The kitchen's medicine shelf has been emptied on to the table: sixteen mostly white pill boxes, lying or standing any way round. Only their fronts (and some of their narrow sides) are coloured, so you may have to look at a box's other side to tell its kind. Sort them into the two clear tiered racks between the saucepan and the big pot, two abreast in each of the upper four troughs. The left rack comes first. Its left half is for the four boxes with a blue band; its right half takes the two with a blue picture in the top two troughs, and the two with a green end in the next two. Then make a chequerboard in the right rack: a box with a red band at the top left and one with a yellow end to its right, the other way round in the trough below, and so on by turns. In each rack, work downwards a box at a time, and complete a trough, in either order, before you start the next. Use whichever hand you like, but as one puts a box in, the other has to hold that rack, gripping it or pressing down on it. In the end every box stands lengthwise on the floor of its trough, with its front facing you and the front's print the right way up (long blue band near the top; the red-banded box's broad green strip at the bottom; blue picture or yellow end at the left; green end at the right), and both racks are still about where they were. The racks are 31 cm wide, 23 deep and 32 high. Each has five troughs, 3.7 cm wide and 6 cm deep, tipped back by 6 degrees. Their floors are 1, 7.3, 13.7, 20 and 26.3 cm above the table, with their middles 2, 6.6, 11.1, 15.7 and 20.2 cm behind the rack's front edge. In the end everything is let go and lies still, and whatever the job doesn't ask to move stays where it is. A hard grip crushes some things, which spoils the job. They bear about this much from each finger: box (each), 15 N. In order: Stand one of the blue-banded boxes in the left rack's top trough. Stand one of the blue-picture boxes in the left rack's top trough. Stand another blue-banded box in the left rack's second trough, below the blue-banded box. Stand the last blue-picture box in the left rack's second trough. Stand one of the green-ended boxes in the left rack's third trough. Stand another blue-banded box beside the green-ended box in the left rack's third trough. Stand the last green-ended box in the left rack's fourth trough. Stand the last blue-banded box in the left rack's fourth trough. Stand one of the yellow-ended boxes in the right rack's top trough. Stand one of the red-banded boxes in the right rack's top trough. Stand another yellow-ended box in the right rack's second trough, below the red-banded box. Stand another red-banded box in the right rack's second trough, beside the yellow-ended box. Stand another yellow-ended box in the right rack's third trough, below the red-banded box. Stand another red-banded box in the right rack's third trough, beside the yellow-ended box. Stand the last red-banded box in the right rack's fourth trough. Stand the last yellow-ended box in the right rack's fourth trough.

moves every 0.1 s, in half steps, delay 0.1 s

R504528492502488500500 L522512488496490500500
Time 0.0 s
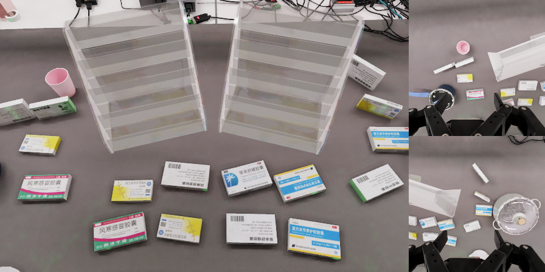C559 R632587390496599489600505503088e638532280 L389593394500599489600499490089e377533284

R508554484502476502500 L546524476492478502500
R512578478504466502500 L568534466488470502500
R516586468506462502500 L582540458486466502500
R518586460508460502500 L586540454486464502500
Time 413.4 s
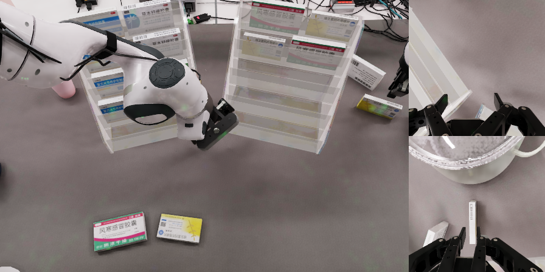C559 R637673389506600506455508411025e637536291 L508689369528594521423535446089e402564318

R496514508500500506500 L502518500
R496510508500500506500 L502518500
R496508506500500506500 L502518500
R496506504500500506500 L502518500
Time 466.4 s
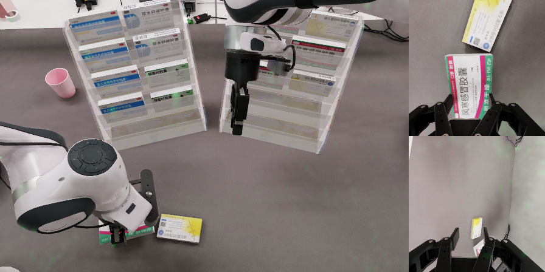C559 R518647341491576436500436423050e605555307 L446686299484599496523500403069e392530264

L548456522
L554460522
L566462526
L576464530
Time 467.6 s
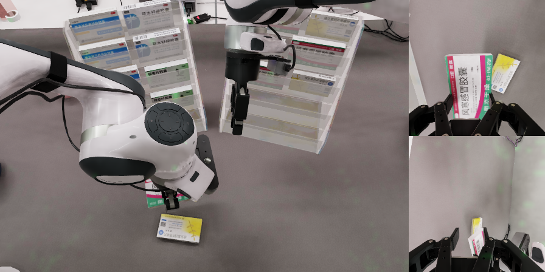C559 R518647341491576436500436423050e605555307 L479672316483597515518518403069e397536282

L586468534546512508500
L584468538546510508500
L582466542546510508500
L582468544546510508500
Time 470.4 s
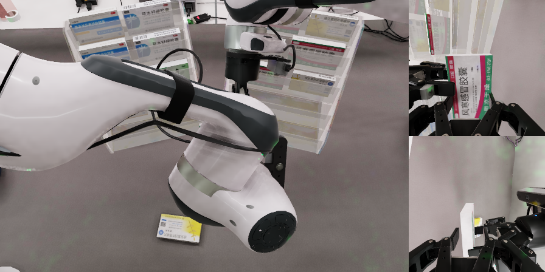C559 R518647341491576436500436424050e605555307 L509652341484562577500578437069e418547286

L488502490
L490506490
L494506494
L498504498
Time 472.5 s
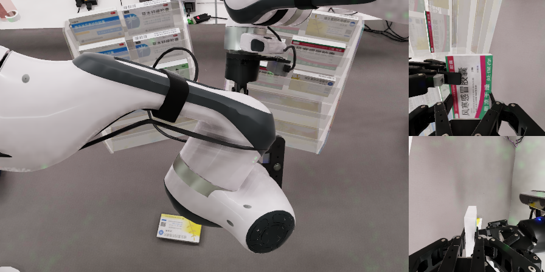C559 R518648341491576435501435424018e605555308 L507652340483563576500577436069e417546285

R500496504
R500498504
R500498502
R500498502
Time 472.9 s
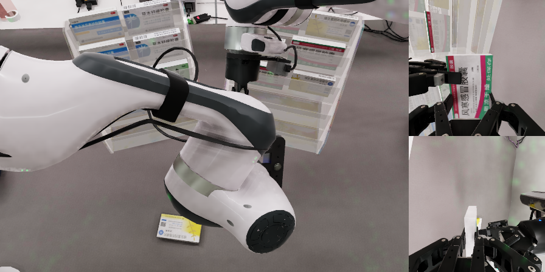C559 R518648341491576435502435424018e606555308 L507652340483563576500577436069e417546285

hold
hold
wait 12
L500502500500500502520
L500502500500500502520
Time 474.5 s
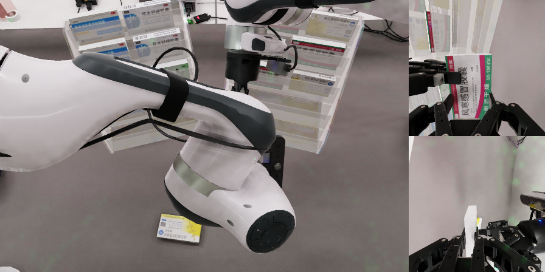C559 R518647341491576435503435424018e606555308 L507652340483563576500577436070e417546285

L500502500500500502519
hold
R502504496
R502504496 L502496500
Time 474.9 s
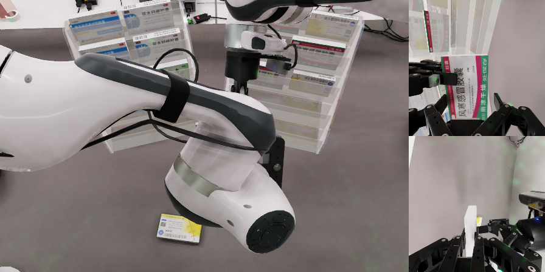C559 R518647342491576436503436424018e606555308 L507653340482563575500576436089e417546285

R502504498 L502496502
R502504498 L502496502
L502496502
L502496500
hold
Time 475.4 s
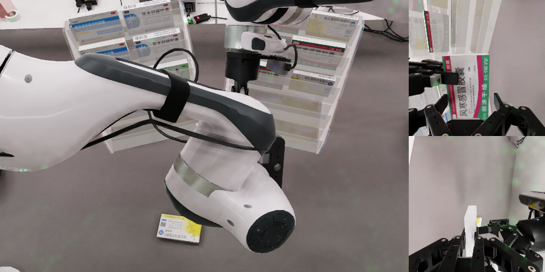C559 R518647342491576435503435424018e605555308 L507652340483563575500576436089e417546285

L502488490
L504480480
R508510518506500498500 L504472470498502502500
R514522536510502496500 L504466464496504502500
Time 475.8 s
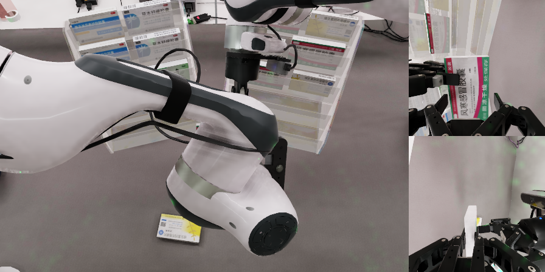C559 R518647342491576435503435424018e606555308 L509651339483563575500576436089e417546285

R538520546522506494500 L498470472
R556516552532506492500 L492474484
R574506546538508492500 L488492506490512506500
R588492536542508490500 L488510524480522510500
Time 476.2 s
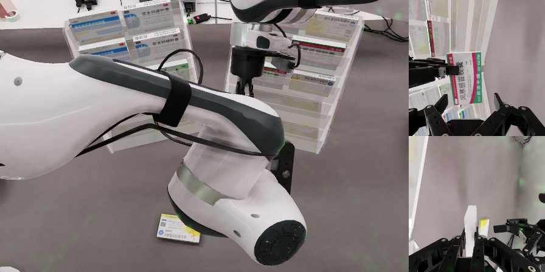C559 R522650348491580441499441419018e607554307 L511649335485565574498575434089e417546284

R598482530544508490500 L488530544472532510500
R602480526546508490500 L482542562468536508500
R604482524546510490500 L474550566468538508500
R604486522544512490500 L472552564468540508500
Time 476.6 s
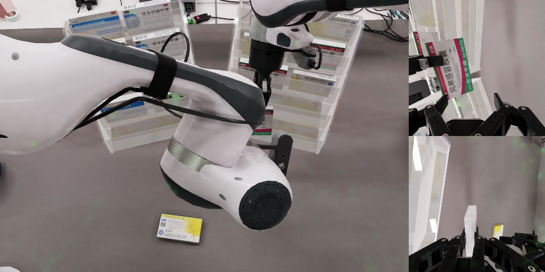C559 R535648356492591460492460409018e613544297 L512655343493575566480564426089e413545289

R604488522544512492500 L476554556470542506500
R602488522544512492500 L480556552470542504500
R602488524544512492500 L486562548470544504500
R600486524544512492500 L488566548470544502500
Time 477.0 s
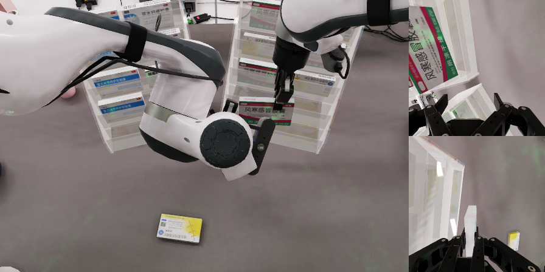C559 R546647360492597477486476404018e619537287 L510661353502582557464553424089e408546295

R600486524544512494500 L492572546472546500500
R598486524544512494500 L496572546472546500500
R596490526544512496500 L500572544472546498500
R590492524540510496500 L506568540474542496500
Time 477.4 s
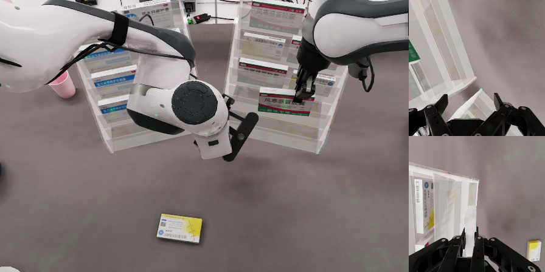C559 R559646366494600496479495402018e625532277 L507671362512589544444542429089e404551304

R570492516532506496500 L512552528480532494500
R558498514528506498500 L514542516482528492500
R546502516528506498500 L516532504484526492500
R540504518526504498500 L516522500486524492500
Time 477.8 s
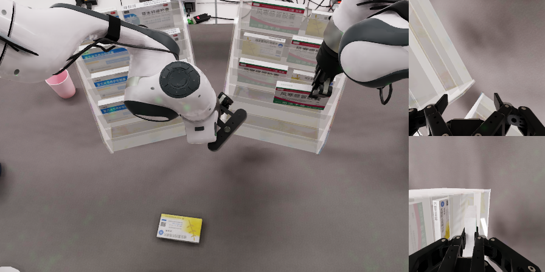C559 R570647370496599512474510404018e629530270 L507681368519593532431536437089e401558314

R534504514522504498500 L512516500488520492500
R530500512520502498500 L510512500488516492500
R522494508516502498500 L510506496490510492500
R514492504512500498500 L510506494492508492500
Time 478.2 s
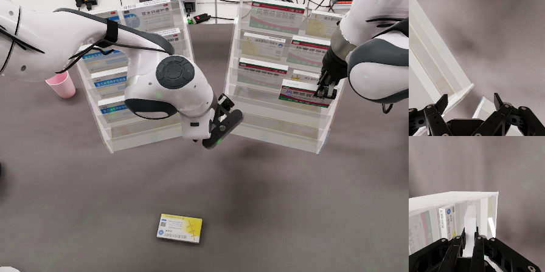C559 R573649372497598518473517405018e630530269 L507684369522594527426534442089e399562318

R510488500510500500500 L510508492492510492500
R508488500510498500500 L508510490492512492500
R508488500508498500500 L508512492490512490500
R508488500508498500500 L508508492490508490500
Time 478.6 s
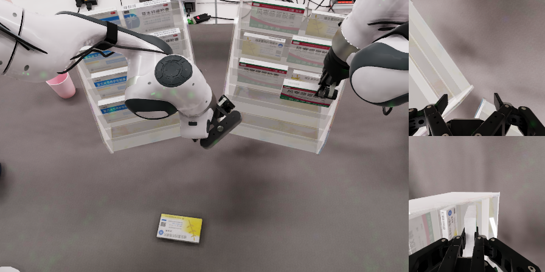C559 R574649372496598520472518406018e630530268 L508686369524594524423533445089e398565320

R508490498506498498500 L508502494492504492500
R506492498 L508496492494502492500
R502496498 L508490492494502494500
L508488490496502494500
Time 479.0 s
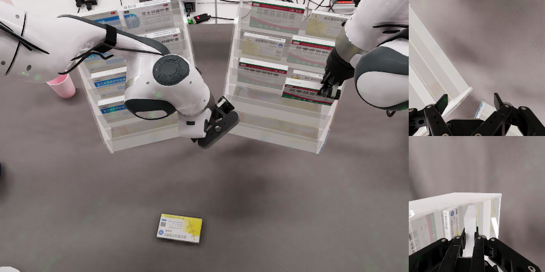C559 R575648372497597523473521406018e631529266 L508688370525594522423533446089e397566322

L506488492496502494500
R496502502 L502494494496500494500
R496502502 L500498494
R496502502 L496502492
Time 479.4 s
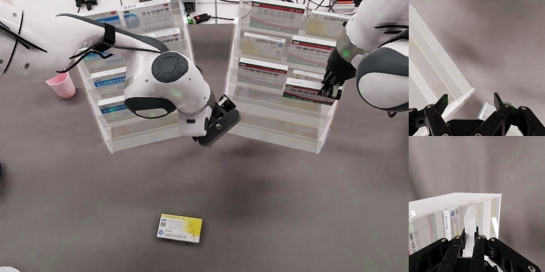C559 R575647372497597523473521406018e631529266 L509686370528594521423535446089e396567322

R496502502 L496504492
R498502502 L498502492
R498502504 L498500494
R498502504
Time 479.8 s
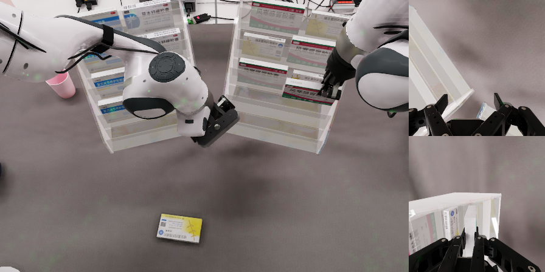C559 R575647372497597523473521406018e631529266 L509687369529594519423534446089e396567323

R498502504
R498502504 L498498502
R498502504 L498498502
R498502504 L498498502
R498502504 L498498502
R498502504 L498498502
L498498502
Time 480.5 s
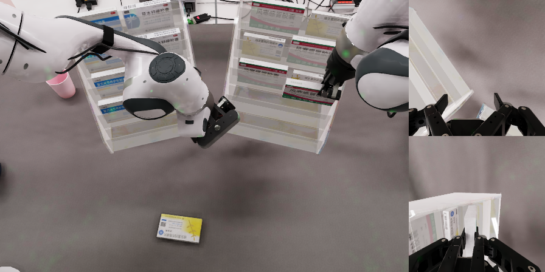C559 R575648372497597523473521406018e631529266 L509687368529594519423534446089e396567323

L498498502
L498498502
L498498502
L498498502
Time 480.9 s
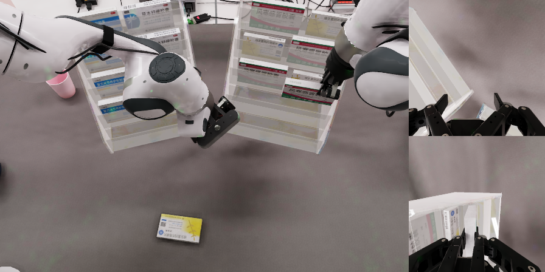C559 R575648372497597523473521406018e631529267 L509687368529594519423535446089e396567323

L498498502
L498498502
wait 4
L500508498
L502512500
L502516500
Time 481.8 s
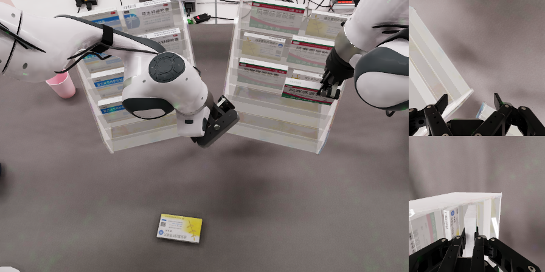C559 R575648372497597523473521406018e631529267 L508687369528594520423534446089e396567322

L504518500
L508518500
L510520498
R500514498502500502500 L512522498
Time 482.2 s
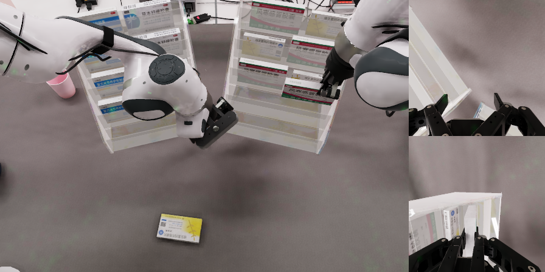C559 R575648372497597523473521406018e631529267 L507688369527594520423534446089e396567322

R498530498 L512524498
R496544498504502502500 L512522500
R496556496 L510520500
R496546494 L510520500
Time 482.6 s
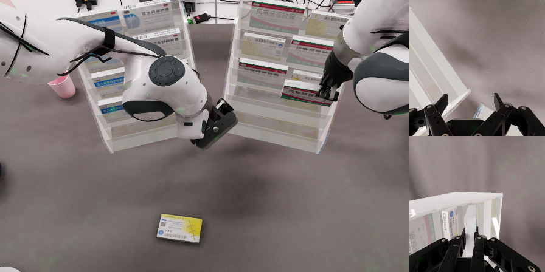C559 R574651372497597524473522406018e630530268 L507689369528594520423534445089e397567322

R496542494502500504500 L510520500
R498536496 L510520500
R500534496 L510520500
R500526496 L510520500
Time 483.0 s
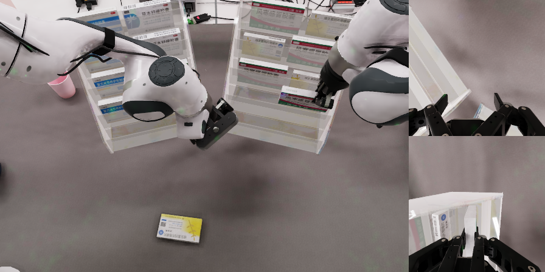C559 R574657372496597524473522406018e629530272 L507689369528594520423534445089e397567322

R500524496 L508520500
R500522496 L508520500
R500522494 L508520500
R500524494 L508520500
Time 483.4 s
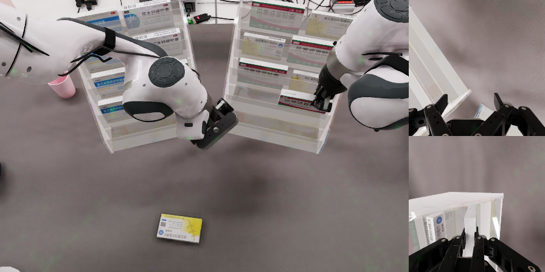C559 R574660372496597524473522406018e628531274 L508689369528594520424535446089e397567322

R500526494 L508520500
R500522494 L508520500
R500516496 L508520500
R500510496 L508520500
